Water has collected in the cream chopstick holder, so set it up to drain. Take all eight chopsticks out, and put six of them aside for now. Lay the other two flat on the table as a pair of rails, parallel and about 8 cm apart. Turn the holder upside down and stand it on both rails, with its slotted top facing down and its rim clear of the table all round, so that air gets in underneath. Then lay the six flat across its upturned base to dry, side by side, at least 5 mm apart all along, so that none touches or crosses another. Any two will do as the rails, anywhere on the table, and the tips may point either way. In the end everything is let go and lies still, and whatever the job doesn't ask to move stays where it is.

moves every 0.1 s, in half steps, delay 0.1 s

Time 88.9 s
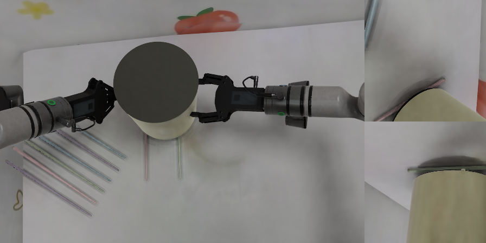C577 R506690307408537514489509401062e592647245 L468693310557569544508442581000e422592242

R483488488499496506500 L541480493499508490500
R481486488500494504500 L541484491499506490500
R481484488502494504500 L541482493501506490500
R481484488502494504500 L541482493501506490500
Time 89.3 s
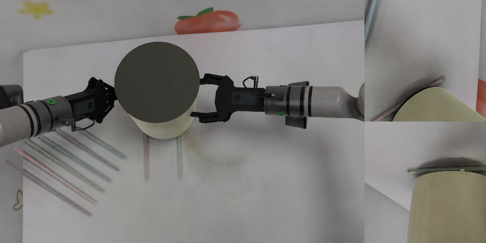C577 R506690307408537514489508401062e591647245 L468693310557569544508442581000e422592242

R483486488502496504500 L541482493499506490500
R483486488500496504500 L541482493499506490500
R483488488499496506500 L541480493499506490500
R483488488499496506500 L541480493501508490500
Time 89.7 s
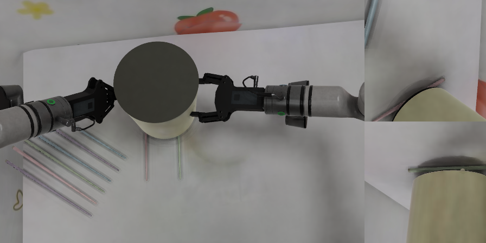C577 R506690307408537514488508401062e591647245 L468693310557569544508442581000e422592242

R481486488500496504500 L541482493501508490500
R481484488500494504500 L541482493499506490500
R483488488502494504500 L541482491499506490500
R484488486502494504500 L543482491499506490500
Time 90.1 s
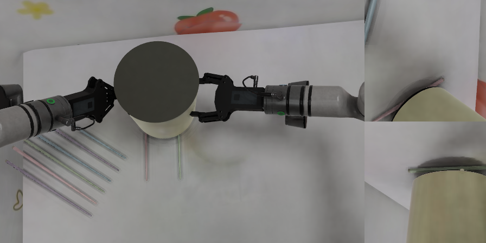C577 R506691307408537514489508401062e591647245 L468693310557569544508442581000e422592242

R483484488499496506500 L541482491501506490500
R483484488499496506500 L541482493501506490500
R483484488499496506500 L541480493499506488500
R483484488499496506500 L541480493499506488500
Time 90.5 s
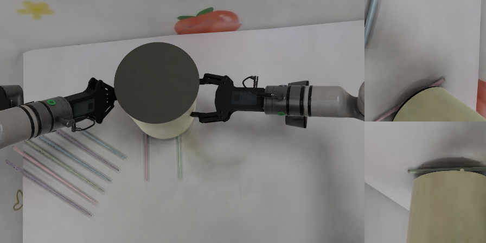C577 R506690307408537514489508401062e591647245 L468693310557569544508442581000e422592242

R483486488500496504500 L541482493499508490500
R483488488500496504500 L541484491499506490500
R483488488502496504500 L543484491501506490500
R483488488502496504500 L543482493501506490500
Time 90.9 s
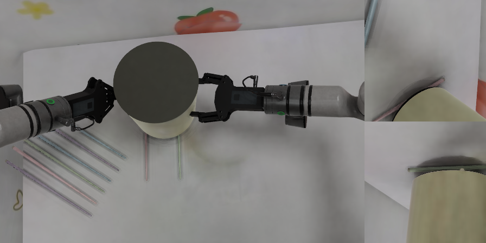C577 R506690307408537514489508401062e591647245 L468693310557569544508441581000e422592242

R483488488500496504500 L541480493499506490500
R483488488499496506500 L541480493499506490500
R483488488499496506500 L541480493499508490500
R481486488500496504500 L541480493499508490500
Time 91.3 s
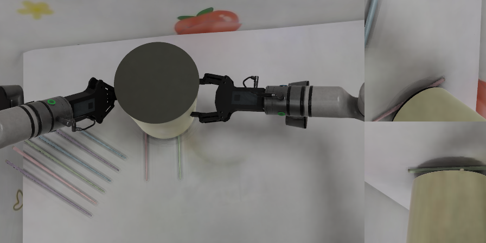C577 R506690307408537514489508401062e592647245 L468693310557569544508442581000e422592242

R481484490500496504500 L541482493501506490500
R483486488502494504500 L541482493501506490500
R483488488502496504500 L543482493499506488500
R483486488500496504500 L543480493499506488500
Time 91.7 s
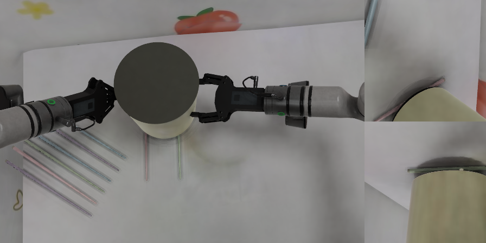C577 R506690307408537514488509401062e591647245 L468693310557569544508442581000e422592242

R483488488500496504500 L541482491499506490500
R484490486500494504500 L542482489499506490500
R483488488500494504500 L541482491499506490500
R483486488501496506500 L541482493501506490500
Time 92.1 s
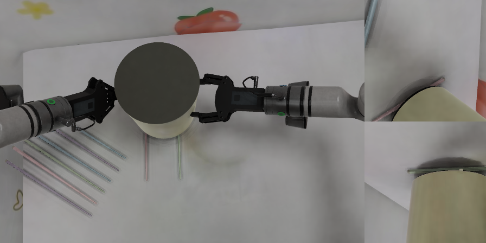C577 R506691307408537513489508401062e592647245 L468693310557569544508442581000e422592242

R481484488501496506500 L541482493501506490500
R481484488499496506500e502498502 L541482493499506490500
R481484490499496506500 L541480495499506490500
R483484490499496506500 L543480493499508490500
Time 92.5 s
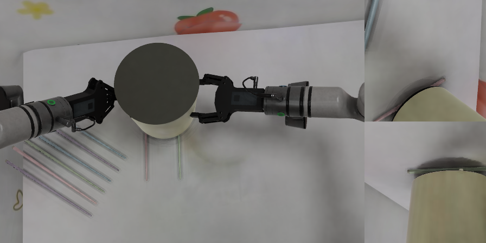C577 R506690307408536514489508401062e592647245 L468693310557570544508442581000e422592242

R483486490500496504500 L543480493501508490500
R483486490502494504500 L543482493501506490500
R483486490502494504500 L543482493499506488500
R483484488500496504500 L541480493499506488500
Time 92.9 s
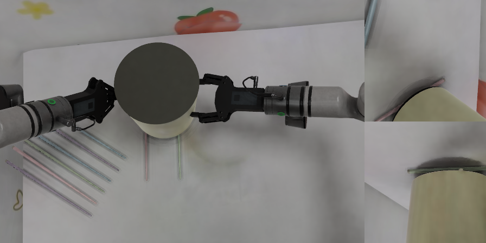C577 R506690307408537514489508401062e592647246 L468693310557569544508442581000e422592243

R483484488500496504500 L541480491499506490500
R483488488502496504500 L543482491499506490500
R483488488502496504500 L543482491501506490500
R483488488500496504500 L543482493501506488500
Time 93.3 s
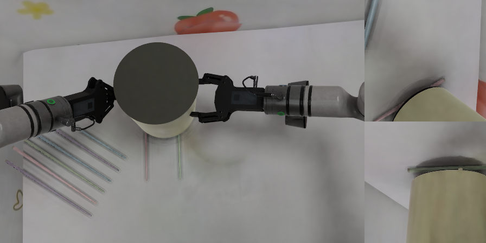C577 R506690307408537514489508401062e592647246 L468693310557569544509441581000e422592242

R483488488500496504500 L541480493499506488500
R483486490500496504500 L543480493499506488500
R483486490502496504500 L543482493499508490500
R483488488502496504500 L543482493499508490500
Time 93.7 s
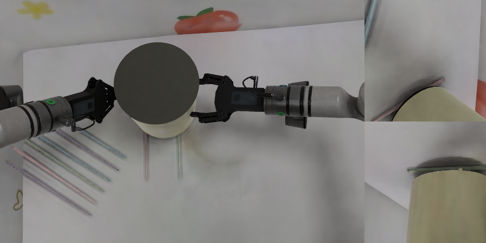C577 R506690307408537514488508401062e592647245 L468693310557569544508442581000e422592242

R483488488502494504500 L543482491501508490500
R483488488500494504500 L543482491501506490500
R483486488499496506500 L541482491499506490500
R483484490499496506500 L541480493499506490500
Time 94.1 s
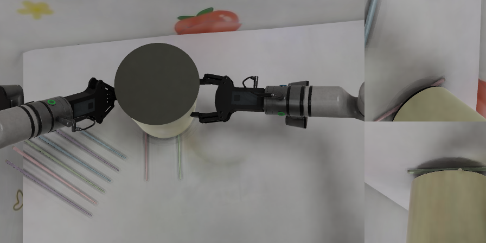C577 R506691307408537513489508401062e592647246 L468693310557569544508442581000e422592242

R483484488499496506500 L541480493499506490500
R481484488500496504500 L541480493499506490500
R481484490502496504500 L541480493501508490500
R483486490502496504500 L543480493501508490500
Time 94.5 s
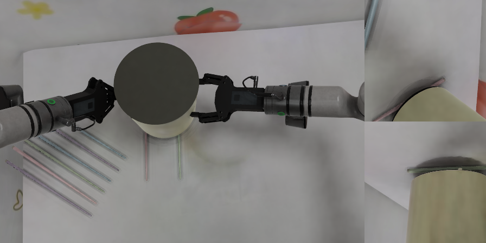C577 R506690307408537514489508401062e592647246 L468693310557570544508442581000e422592243

R483488488499496506500 L543480493499506488500
R483488488499496506500 L543480493499506488500
R483488488500496504500 L543482493501506490500
R483484490502496504500 L541482493501506490500
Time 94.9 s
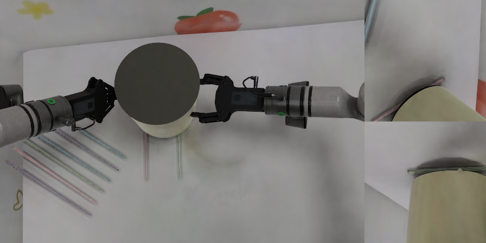C577 R506690307408537514489508401062e592647245 L468693310557569544509442581000e422592242

R483484490501496506500 L541482491499506488500
R483486488499496506500 L541480491499506488500
R483486488500496504500 L541480493499506490500
R482490486498496504500 L542482489499508490500
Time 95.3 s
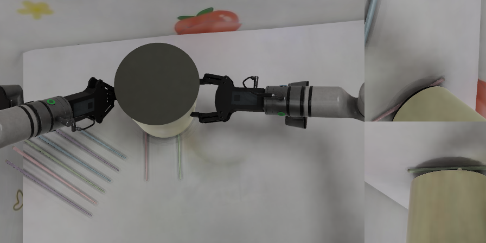C577 R506690307408537514489508401062e592647245 L468693310557569544508442581000e422592242

R480494483497496506500 L542484485499508490500
R478500479495496505500 L541486481499508490500
R477500477495496505500 L537488478499506490500
R476502481495496505500 L539492481499506488500
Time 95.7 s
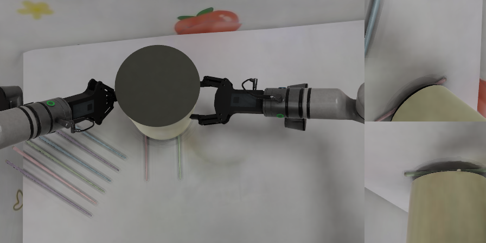C577 R505693305408537512489505401062e592647245 L467694308557570544509442581000e421592242

R480502485497496506500 L542492487499506488500
R481496490499496506500 L541492491499506490500
R481492490499496506500 L543490491501506490500
R485496490e505496507 L529494495501504492500
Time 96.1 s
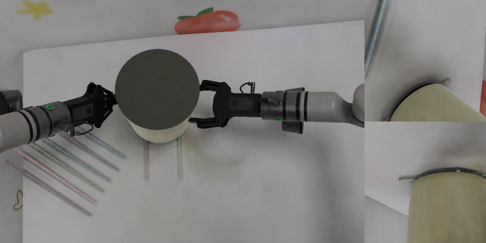C577 R505694305407536512489504401062e592647246 L466695308557569544509441580000e421593242

R491500491500498500500e509494505 L516494502500500496500
R499502492 L506496503
R505504493 L495496505500500500500
R505504493 L498498504
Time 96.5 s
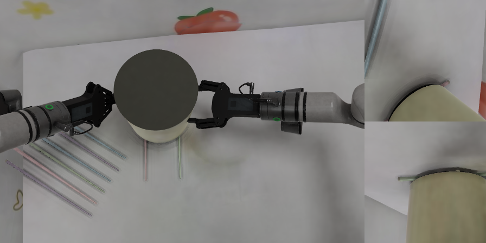C577 R505695304408536512489504401062e592647246 L466695308557569544508441581000e421594242

hold
hold
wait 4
R506500499 L484500498500502504500
R513500495 L470502496497502506500
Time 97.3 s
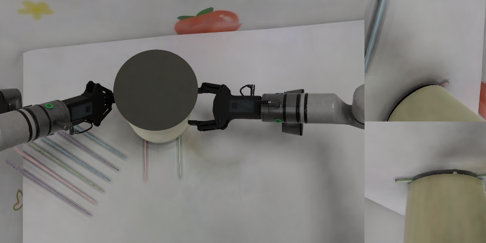C577 R505695303407536511490504401062e593647245 L465695308557570544509442581000e421593242

R532500488498504500500 L454516466490506517500
R545500481 L448530431485510526500
R564506473498506498500 L441538402482514536514
R574504471500508498500 L435542387479516542514
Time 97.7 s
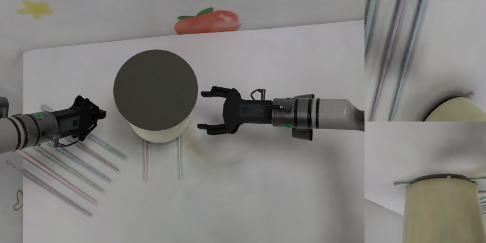C577 R513694300408536513488505401062e598647240 L455702295546583532524454586002e423587243

R578504469498508500500 L429538387476518545512
R574504471498506500500 L426536392476518545500
R563502475500506500500 L435530407479516542500e543474523
R555502476500506500500 L444530413477516538500
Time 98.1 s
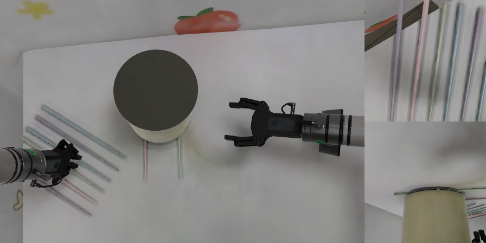C577 R527695295408536517484504401062e604647232 L439710271519597512543481588013e429579246

R543502481 L454524430482516530500
R534502486498504500500 L467520444487512523500
R523502491 L479514461490508515500
R515502492 L489508476493506509500
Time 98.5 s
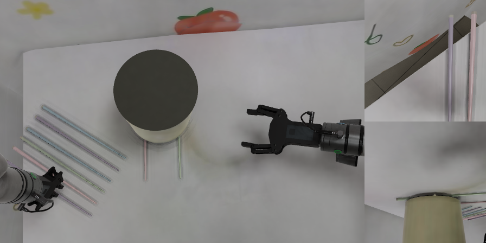C577 R534695291409536519481504402062e607646227 L431714259501600501552499585013e437578250

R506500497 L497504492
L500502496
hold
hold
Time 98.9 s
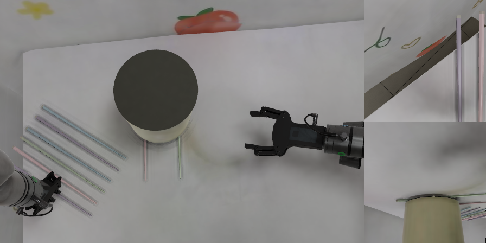C577 R535695291409536519481504402062e608646227 L430715258500600500553500585013e438581251

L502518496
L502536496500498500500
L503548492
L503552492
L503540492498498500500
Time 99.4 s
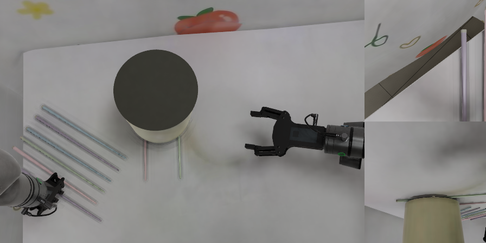C577 R535695291409536519481504402062e608646227 L430722258500600500552500585013e438585252

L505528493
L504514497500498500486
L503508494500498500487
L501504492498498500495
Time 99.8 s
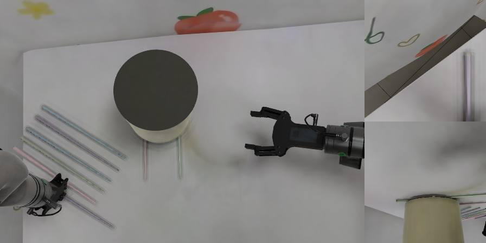C577 R535695291409536519481504402062e608646227 L431725258499600500552500586000e438589252

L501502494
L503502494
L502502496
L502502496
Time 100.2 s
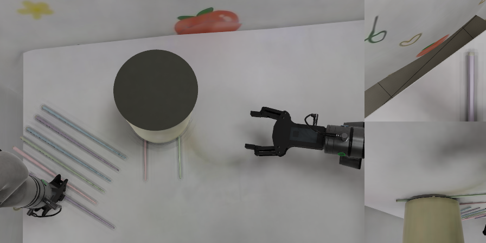C577 R535695291409536519481504402062e608646227 L431725257500600500551500586001e438588252

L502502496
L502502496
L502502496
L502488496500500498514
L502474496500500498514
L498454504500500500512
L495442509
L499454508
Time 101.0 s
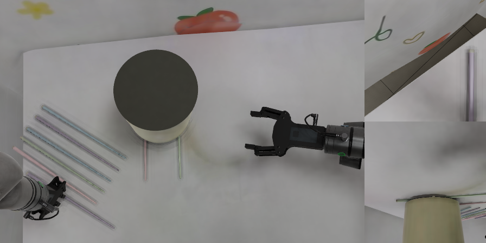C577 R535695291409536519481504402062e608646227 L431718256500600499551501586013e438583252

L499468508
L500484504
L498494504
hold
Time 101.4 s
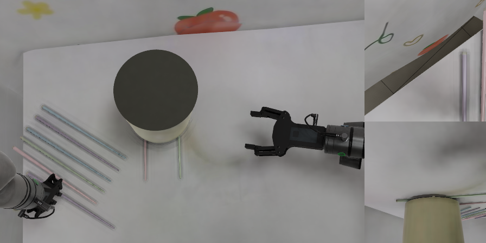C577 R535695291409536519481504402062e608646227 L431714257500600499551501586013e439578251

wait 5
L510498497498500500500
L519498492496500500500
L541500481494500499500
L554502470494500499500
